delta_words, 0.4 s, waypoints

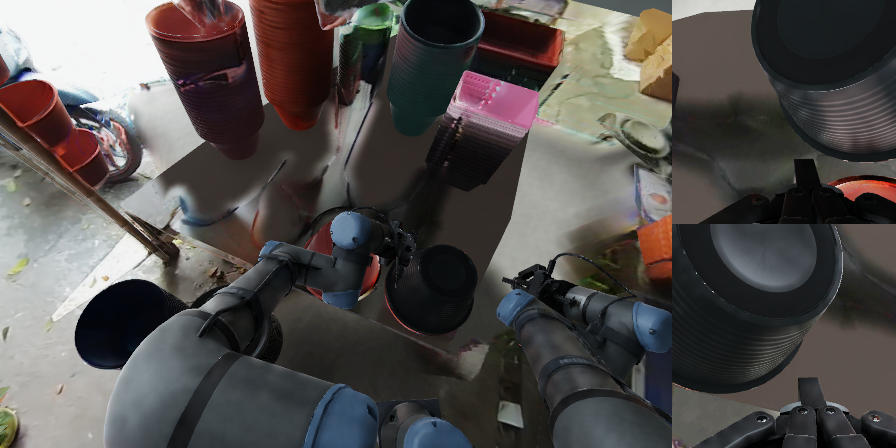R 484 774 244, -26 81 53, 30 -45 84, 0. L 197 774 346, 53 81 25, -30 45 -84, 0. Camera 1070, 2 88 47, 100 -2 0

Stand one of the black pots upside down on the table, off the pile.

R right 5 down 11 near 1 ccw 1 L right 4 down 11 near 3 ccw 1 open 1
